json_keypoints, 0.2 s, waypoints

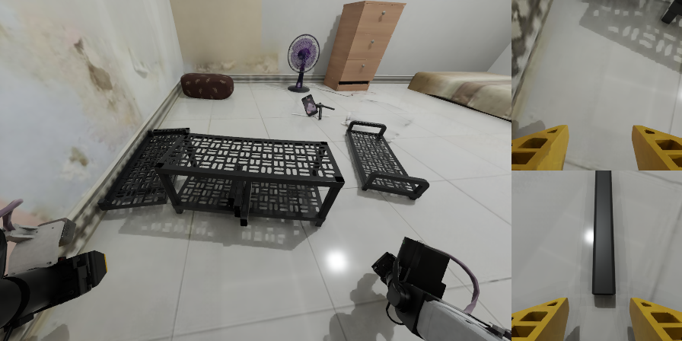R 204 -410 48, 39 -61 -69, -85 -53 -1, 46. L 189 330 177, 53 21 -82, 36 -93 0, 47. Camera 59 -2 547, 76 -5 -65, -4 -100 3
{"right": {"points": [158.2, -337.0, 130.9, 232.3, -392.7, 47.9, 176.6, -427.2, 47.3]}, "left": {"points": [125.1, 305.2, 275.5, 201.2, 299.0, 177.1, 177.0, 361.0, 177.0]}}

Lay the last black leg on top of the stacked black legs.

{"right": {"points": [161.2, -349.6, 114.4, 235.5, -404.2, 30.8, 179.6, -439.6, 30.4]}, "left": {"points": [125.3, 304.6, 275.5, 201.1, 299.2, 176.9, 176.9, 361.0, 177.2]}}
